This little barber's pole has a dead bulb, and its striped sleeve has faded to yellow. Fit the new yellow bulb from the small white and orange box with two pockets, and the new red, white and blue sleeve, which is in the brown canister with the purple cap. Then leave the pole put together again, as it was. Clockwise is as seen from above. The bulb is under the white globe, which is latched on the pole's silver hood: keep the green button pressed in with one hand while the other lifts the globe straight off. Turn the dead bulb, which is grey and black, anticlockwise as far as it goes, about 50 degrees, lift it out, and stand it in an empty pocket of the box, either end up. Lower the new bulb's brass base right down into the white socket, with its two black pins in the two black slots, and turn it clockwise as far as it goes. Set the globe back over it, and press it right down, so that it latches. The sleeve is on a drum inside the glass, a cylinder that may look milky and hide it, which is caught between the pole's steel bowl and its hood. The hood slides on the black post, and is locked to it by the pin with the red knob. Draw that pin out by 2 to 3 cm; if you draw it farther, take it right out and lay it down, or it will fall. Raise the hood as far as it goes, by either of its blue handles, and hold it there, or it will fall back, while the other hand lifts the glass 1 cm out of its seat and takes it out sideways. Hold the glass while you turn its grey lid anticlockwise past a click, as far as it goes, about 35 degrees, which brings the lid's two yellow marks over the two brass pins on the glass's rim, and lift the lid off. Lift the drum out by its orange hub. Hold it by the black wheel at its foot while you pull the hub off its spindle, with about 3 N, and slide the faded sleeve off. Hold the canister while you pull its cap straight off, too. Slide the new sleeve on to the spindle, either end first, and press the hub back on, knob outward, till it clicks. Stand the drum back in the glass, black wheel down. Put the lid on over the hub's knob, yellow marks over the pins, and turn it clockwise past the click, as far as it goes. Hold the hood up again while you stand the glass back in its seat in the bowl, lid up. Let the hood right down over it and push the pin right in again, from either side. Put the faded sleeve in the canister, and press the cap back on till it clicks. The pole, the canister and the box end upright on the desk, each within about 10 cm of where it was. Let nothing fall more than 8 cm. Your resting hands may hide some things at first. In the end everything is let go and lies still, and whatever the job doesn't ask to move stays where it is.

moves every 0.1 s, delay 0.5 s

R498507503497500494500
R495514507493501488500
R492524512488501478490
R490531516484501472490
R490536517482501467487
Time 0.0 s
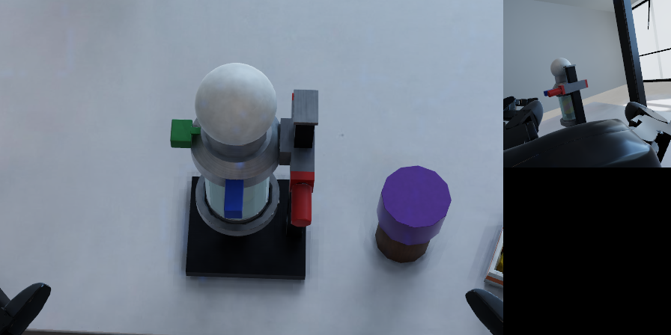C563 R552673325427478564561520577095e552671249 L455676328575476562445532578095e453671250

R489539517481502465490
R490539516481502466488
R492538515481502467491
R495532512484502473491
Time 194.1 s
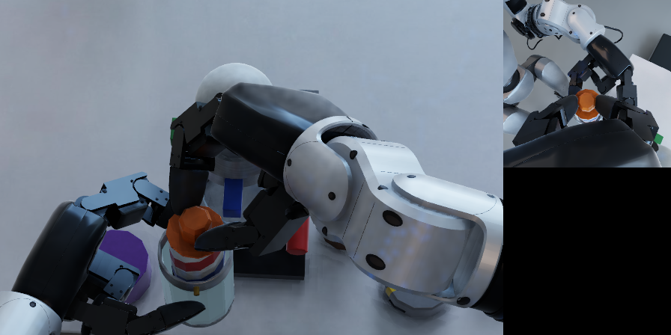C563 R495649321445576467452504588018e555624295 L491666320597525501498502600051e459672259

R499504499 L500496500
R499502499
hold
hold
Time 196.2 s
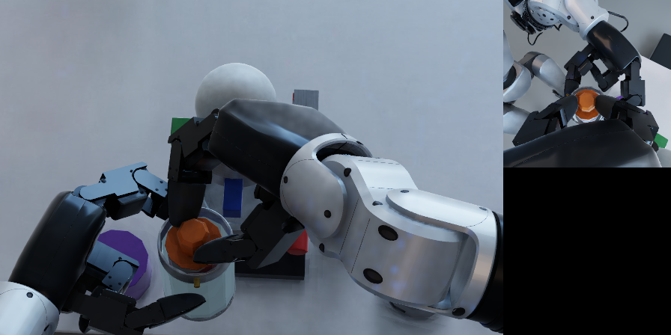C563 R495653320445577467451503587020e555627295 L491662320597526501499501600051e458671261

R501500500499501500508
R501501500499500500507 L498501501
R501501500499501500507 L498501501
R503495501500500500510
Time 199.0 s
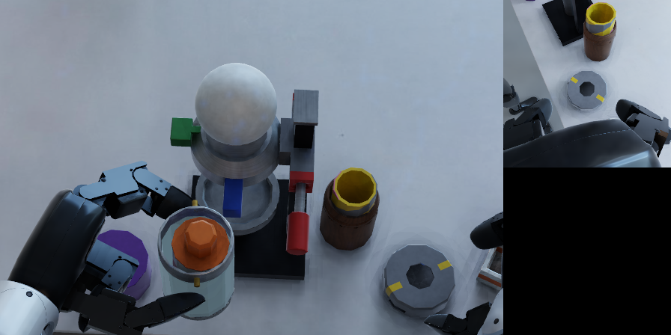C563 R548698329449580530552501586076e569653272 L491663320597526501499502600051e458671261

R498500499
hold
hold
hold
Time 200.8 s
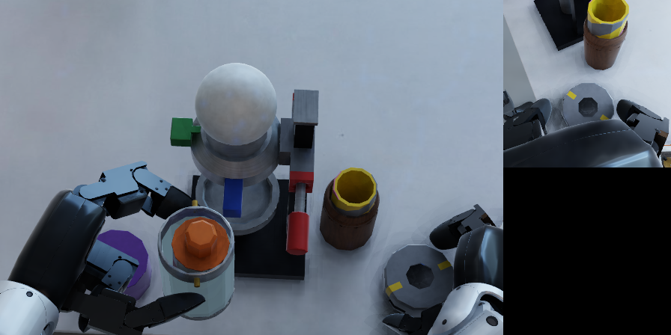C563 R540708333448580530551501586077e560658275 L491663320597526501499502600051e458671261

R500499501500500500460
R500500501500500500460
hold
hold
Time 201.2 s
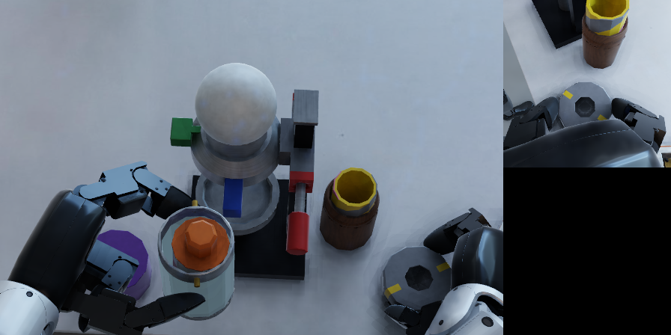C563 R540708333449580530551500586061e559659276 L491663320597526501499502600051e458671261

hold
hold
R500487500 L500500499500493500490
R500475500 L499499499500486500490
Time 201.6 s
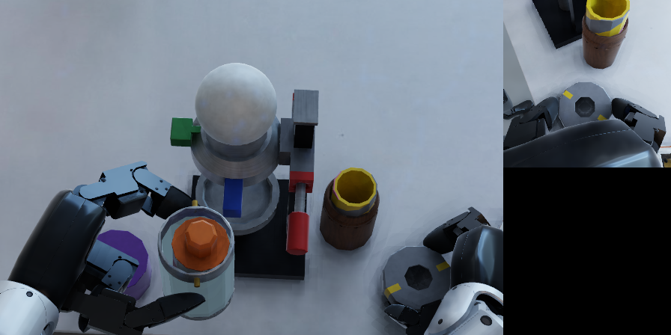C563 R541708333449581530551500586061e559658276 L491663320597526501499502600051e458671261

R496460498500494501490 L498498499501478499490
R495471497500494501490e512489500 L498497499502484500490e513502491
R495485497500496501490e506495500 L499497499501492500490e503501496
R497497498e500500500 L500497500e494499501
R497481497499494500490 L500497499501489499490
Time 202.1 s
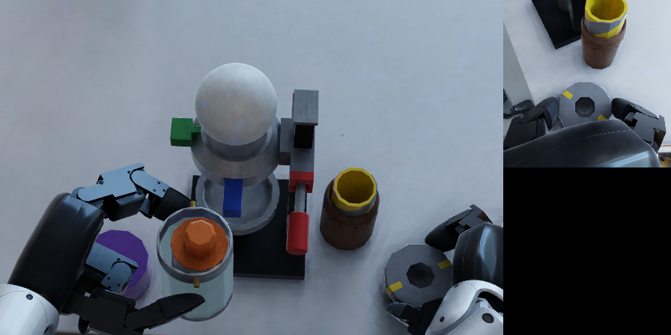C563 R541705333449581530551500586061e561657276 L490663320596526508491503600051e460672260

R497482498499494500490e508491501 L501497499501490499490e507501495
R497488498499496501490e505494501 L501497499501494500490e503500497
R498498498e501500499 Le494500501
R500498500e501500499 L502498499e494500501
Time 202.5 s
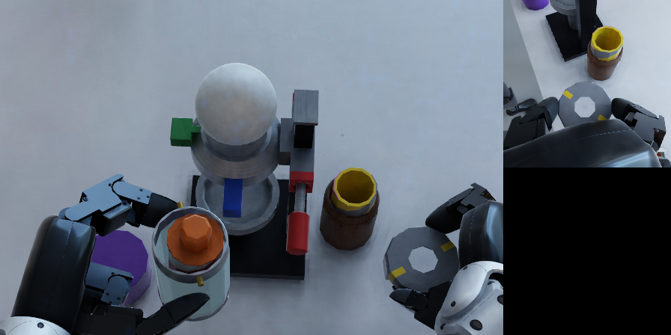C563 R540697333447580528546500589061e564654276 L489663319594526522477502597051e463672257

R496475497501489500490 L502497499501495499490
R496476496500489500490e511484501 L502497499501495499490e503500498
R495483496500492500490e507489501 L501498499501496500490e500500498
R495499496e500499500 Le495500500
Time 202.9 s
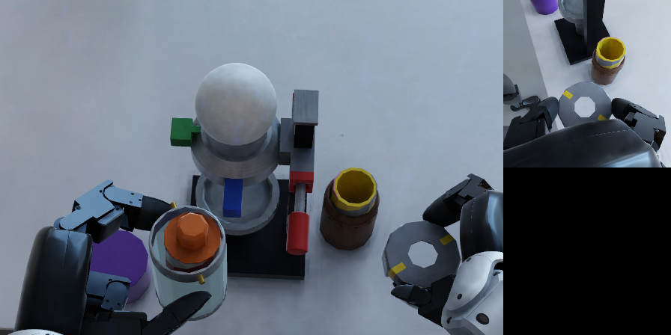C563 R539693333446581524541500591061e566651277 L489663319592526530468502595051e464673256

Re501500500 Le494500500
R495475497500489500490 L500500499500495499490
R490452493500478500490 L500499499500495499490
R485437490500470500490 L500499499500497500490
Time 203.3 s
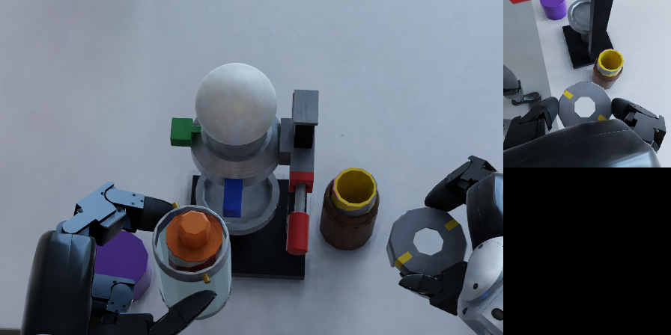C563 R538687332444580519532500595061e569648277 L490662319590526535464501593051e463673256

R482438486498468500490
R482439486498467500490
R479441487499466500490
R475443487499465500490
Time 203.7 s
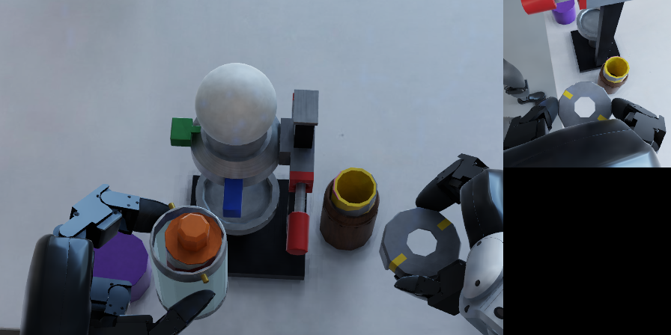C563 R537679332443581514521499598061e570643278 L490662319590524537461502592051e463673256

R464455487500464499490
R456466487500465499490
R446481487500467499490
R444489488500470500490
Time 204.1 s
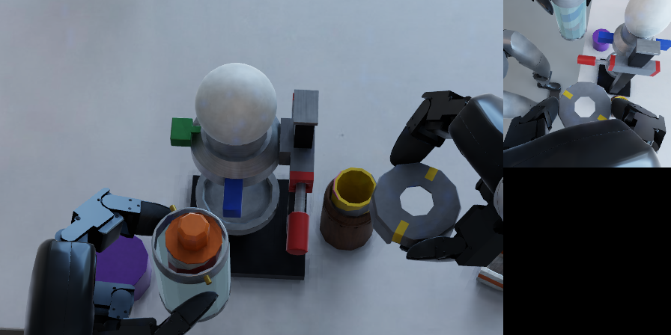C563 R530656329442580489481500598061e573628280 L490662319589525538461502592051e463673256

R445494490500474500490
R448495492501476500490
R465501496501484500490
R481508500501491501490
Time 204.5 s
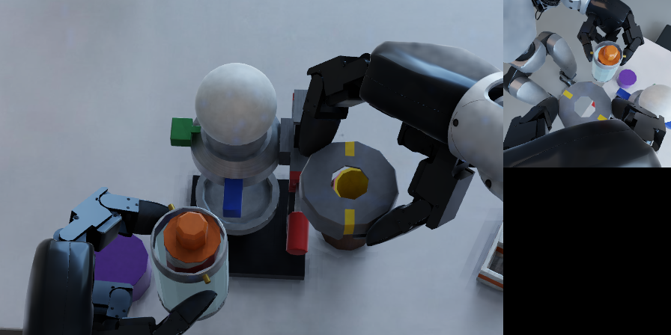C563 R513642324453580463439500579061e567622286 L490662319589525538460502592051e463673256

R494506503
R497502503
R499498503
R498498503
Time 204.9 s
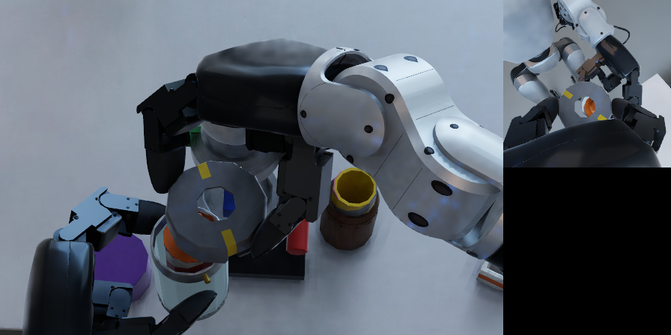C563 R494642319468580450417501555061e555622294 L490662319589525538460501592051e463673256

R498498503
R499498503
R499497502
R499498501
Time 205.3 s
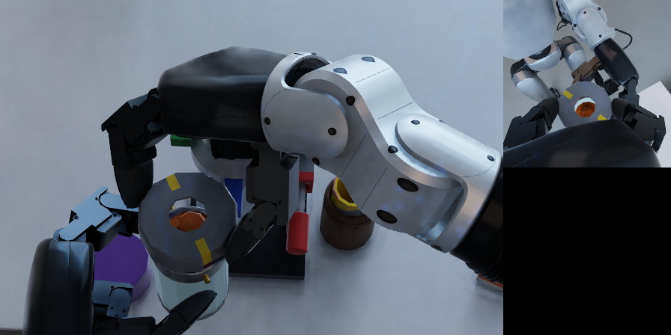C563 R493644319470580449415501553061e552623296 L490662319589525538460501592051e463673256

R499498501
hold
hold
hold
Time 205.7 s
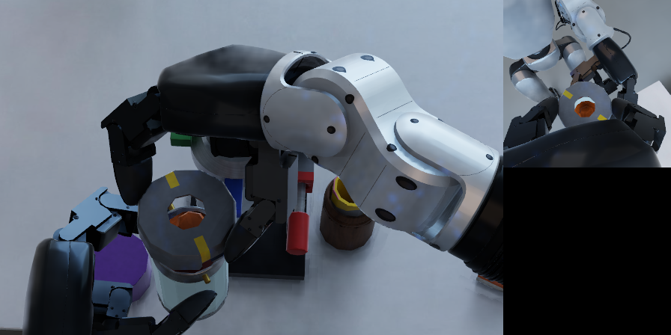C563 R492644320469580449415501553061e552623296 L490662319589525538460501592051e463673256

hold
R500501499
R500502499
R501502498500501499490
R501503498
R501506498
R501508499
R502509500
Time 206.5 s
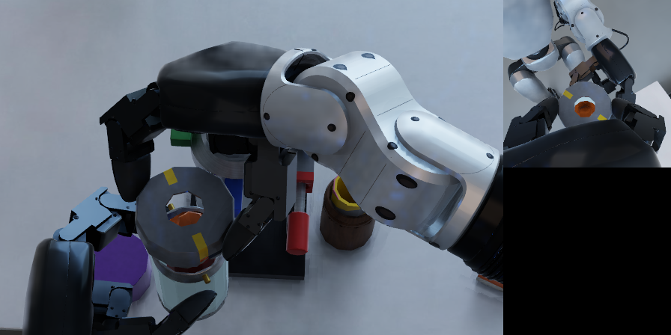C563 R492643320468580450416500554061e552623296 L490662319589525538460501592051e463673256

R501509500
R501509499
R501509499
R500509498
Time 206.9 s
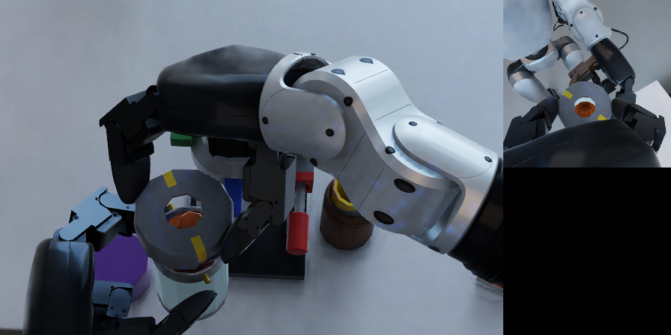C563 R492644320468580450416500554061e552623296 L490662319589525538460501592051e463673256

R500509499
R500508499
R500509498
R500510499
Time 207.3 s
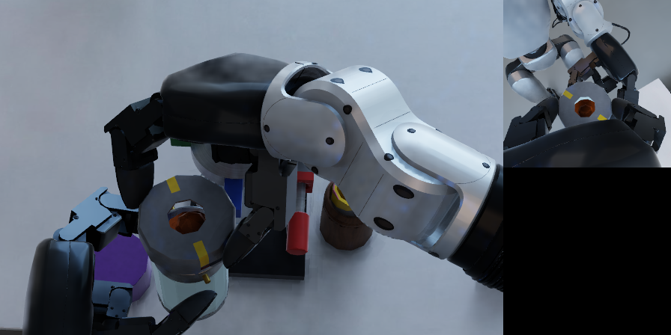C563 R492647320467580450416500555061e553625296 L490662319589525538460501592051e463673256

R500509499
R500508498
R500509499
R500509499
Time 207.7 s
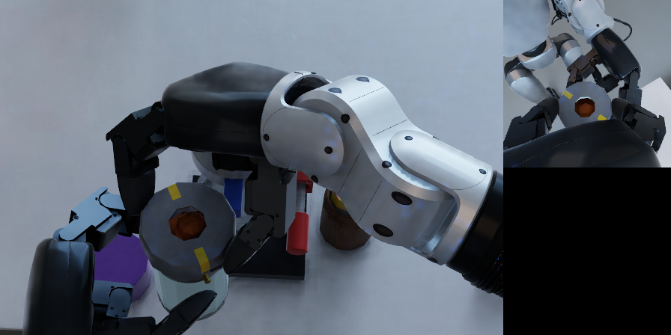C563 R492649320468580450416500555061e553626296 L490662319589525538460501592051e463673256

R500506499
R501504499
R501503499
R501502499
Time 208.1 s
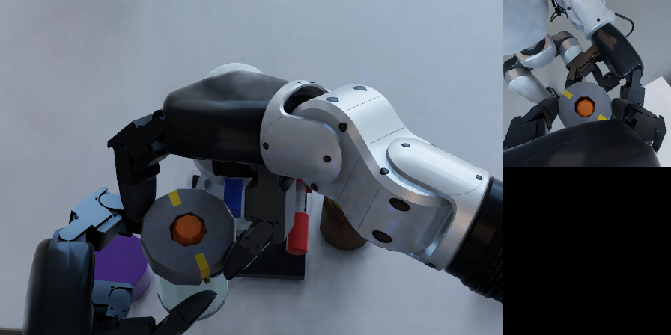C563 R492652320468580450416500555061e553627296 L490662319589525538460501592051e463673256

R501502499
R501502499
R501502499
hold
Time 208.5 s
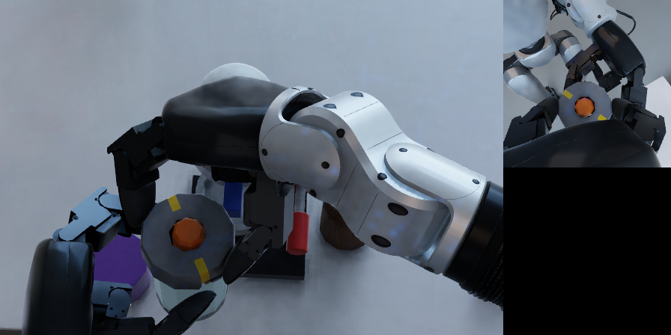C563 R492653320468581450416500555061e553628295 L490662319589525538460502592051e463673256

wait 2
R500501500499506500490
R500501500499512500490
R500500500499517500490
R500500500499518500490
R500500500499518501490
R501500500499517501490
R500500500499517500490
R500500500499517500490
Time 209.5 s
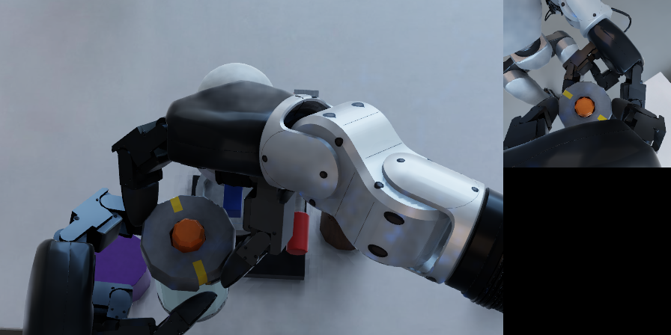C563 R492653320463581454422500563061e553628295 L490663319589526538460502592051e463673256

R500501500499517500490
R500501500499516500490
R501501500499515500490
R501501499499514500490
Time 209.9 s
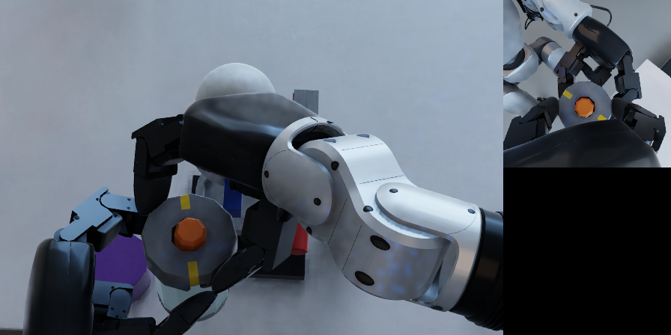C563 R493653320454581463437500578061e553629295 L490662319589525538460501592051e463673256

R500500499499513500490
R501500500499513500490
R500500499499512500490
R500500500500500500490
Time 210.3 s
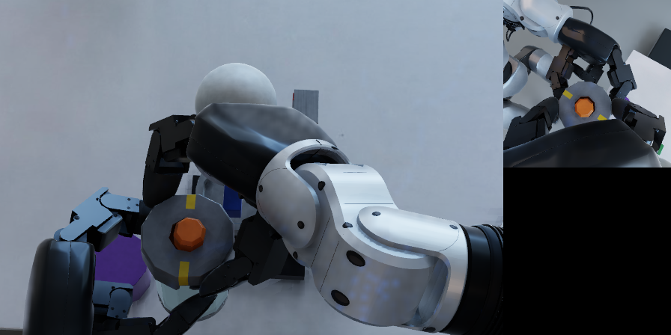C563 R492653320448580472453500588061e551631296 L490662319589525538460502592051e463673256

R500500500500500500490
hold
hold
hold
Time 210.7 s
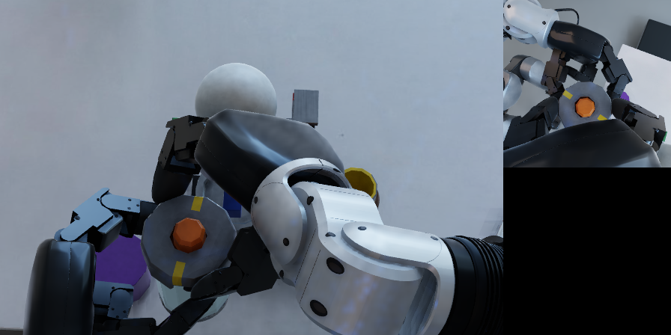C563 R492653320444580480467501594062e548634296 L490662319589525537461502592051e463673256

hold
hold
hold
hold
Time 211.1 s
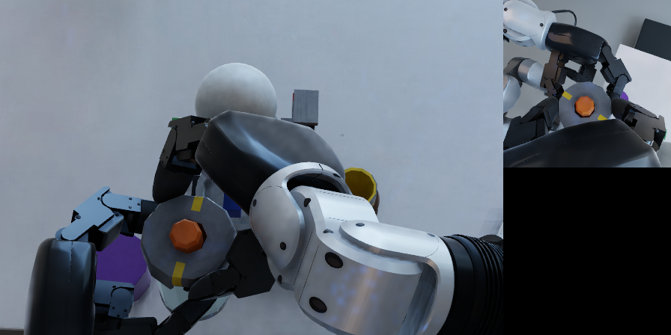C563 R493653320444580480467501594062e547634296 L490662319589525538461501592051e463673256

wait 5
R500500500500500500514
R500500500500500500507
R501499500500500500522
R501498500500500500521
R507486503500500500517e509481501
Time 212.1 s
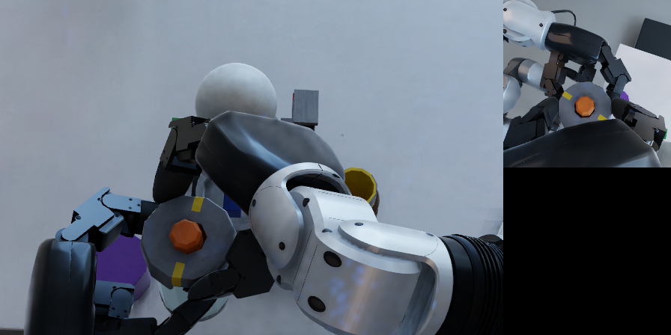C563 R492653320444580480467501594062e547634296 L490662319589525538461501592051e463673256

R513474505500500500512e515469500
R519479493500497503500 L499501501
R522493479498494507500 L497502502500501500490
R522507464499491510491 L489510507500506500490
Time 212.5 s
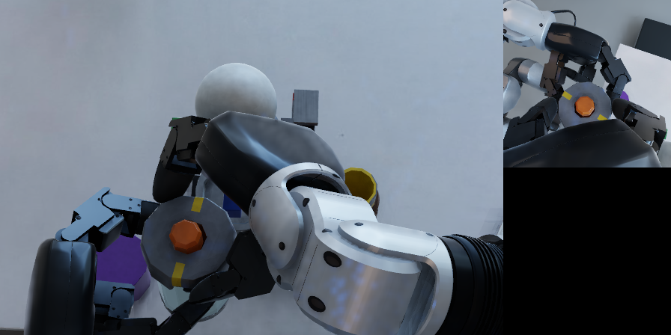C563 R492653320444580480467501594070e548632296 L490662319589525538461501592051e463673256

R521513458500490512490 L482518511500511500490
R517520456501489514484 L472526516499516499490
R516521459502489516487e546515451 L466528519500519499490
R509523471500498526492e539520443 L468525518500517498490
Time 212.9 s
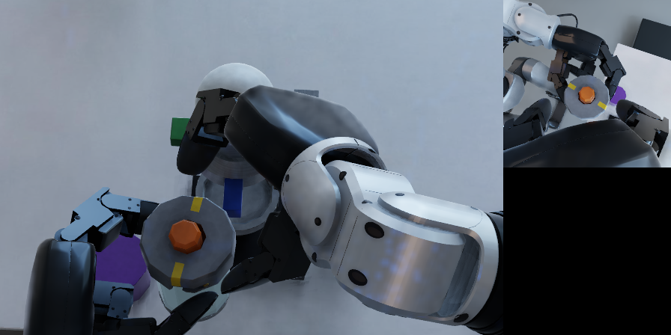C563 R500648318442578478467501594077e555629293 L490662319589525538460501592051e462672256

R502523481498506535500 L474518515500513498490
R496524492496512541500 L485508509501507497490
R498525501497515541500 L492501504501502498490
R498528503496516540500 L497496502
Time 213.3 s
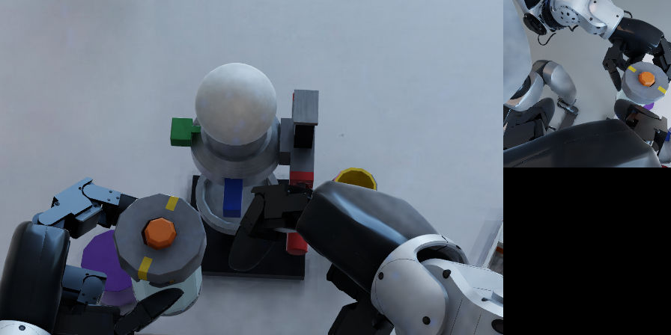C563 R508657304433568471459499591065e569639280 L481671324594528521477502597051e455671256

R500532501494516540500 L498496502
R500531501493515539500 L498496502
R500530502492515539500 L498496502
R492519520494512531500 L498496502
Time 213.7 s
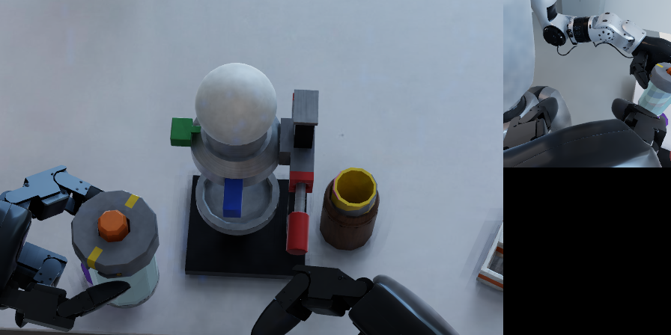C563 R509669299407529479476492597063e574650260 L475677327596527510489503599051e449669259

R487511539494509522500 L499497502
R482501549495506515500
R481498549494505513500
R482496536495502508500
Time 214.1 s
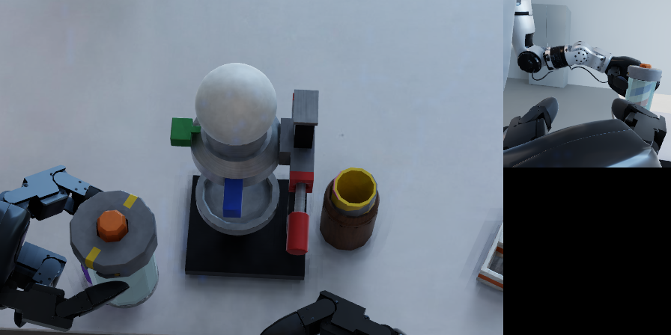C563 R507680301402480500501493600063e563664252 L475676327596526511488503599051e449669259

R484496524496501504500
R489497509
R493499502
R495499497
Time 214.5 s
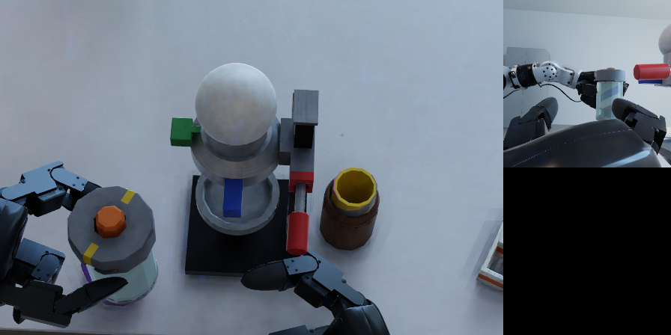C563 R502681318410458511513498599063e549670259 L475676328596525511488502599051e449669259

R496498497
R496497496
R496497496
R496497497
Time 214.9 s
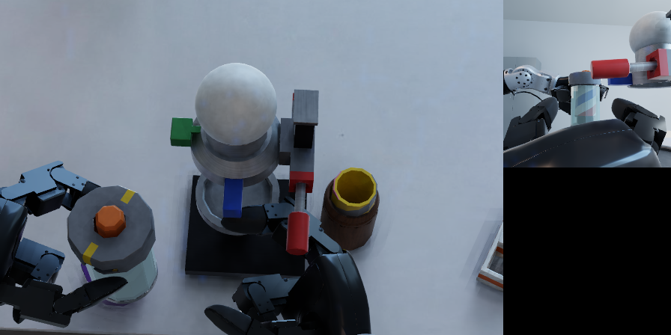C563 R499680325412456515515502599063e544670265 L475676328596526511488502599051e449669259

R497499498
R499500498
hold
hold
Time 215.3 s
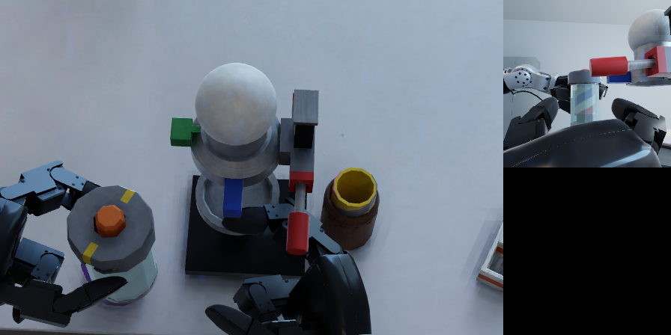C563 R498680325412455514515502599063e544670265 L475676328596526511488502599051e449669259

hold
hold
R500494500
R500489500501500500500
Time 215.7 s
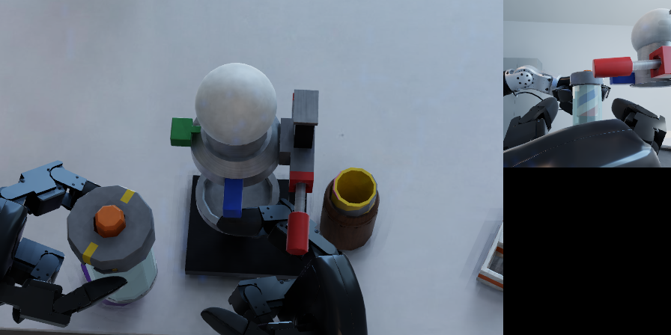C563 R498680324412455513514502599063e544670265 L475676328596526511488502599051e449669259

R498484500
R499485500
R499484500
R499482500
R499477500503500502500
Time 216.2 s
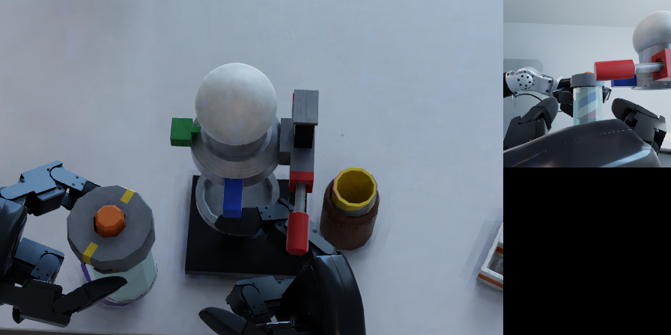C563 R497677324412454513514501599063e545670265 L475676328596526511488502599051e449669259

R499476500503500503500
R499477500503500502500
R499477500503500502500
R499482500503500502500
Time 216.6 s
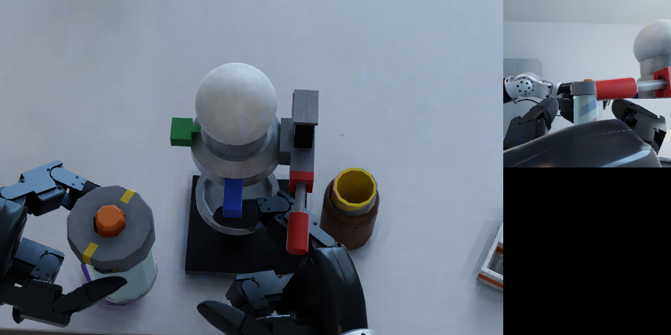C563 R497674324411456514514504599063e548670265 L475676328596526511488502599051e449669259

R500487501503499502500
R500490501503499502500
R500491501503499502500
R500491501503500502500
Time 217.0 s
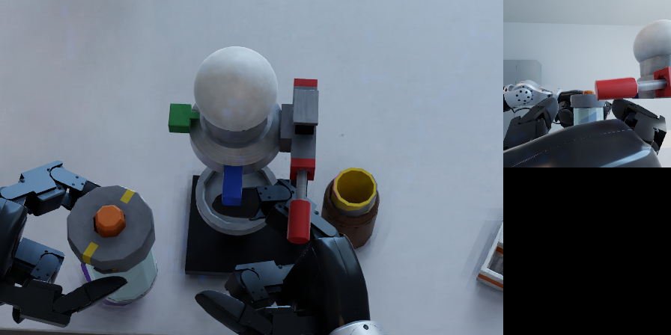C563 R497669324411456515515504599063e550669265 L475676328596526511488502599051e449669259

R500491501503500502500
R500492501503500501500
R500495501
R500497501
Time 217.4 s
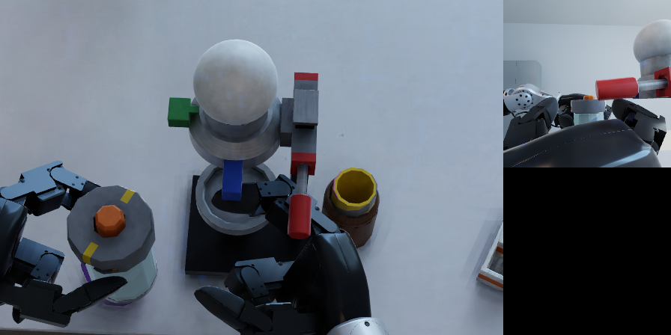C563 R497668324412456515514504599063e550669265 L475676328596526511488502599051e449669259

R501498501
hold
hold
hold
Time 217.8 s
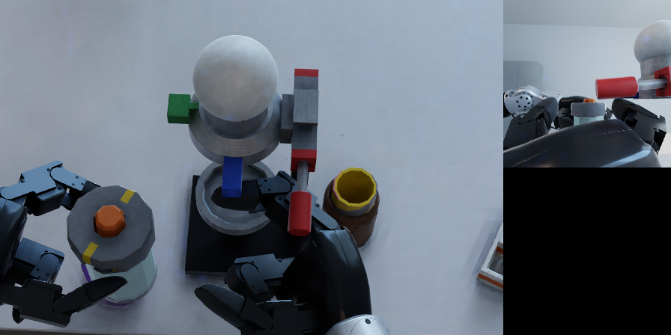C563 R497666324412455513514502599063e550669265 L475676328596526511488502599051e449669259

hold
L505501511
L510502523
L517505535
L521509539
L525509533
L528509524
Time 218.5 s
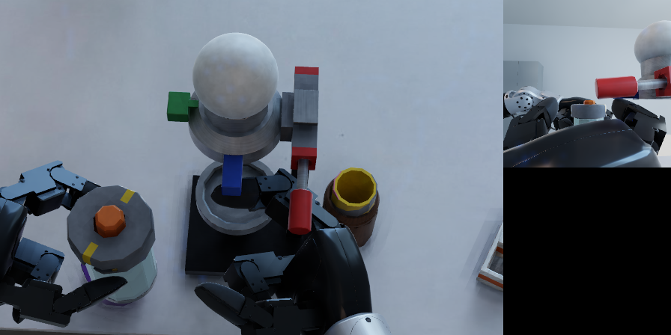C563 R497666324412455513514502599063e551669265 L475675329596525512488502599051e450669262

L532507514
L533504511
L532502508
L530501507
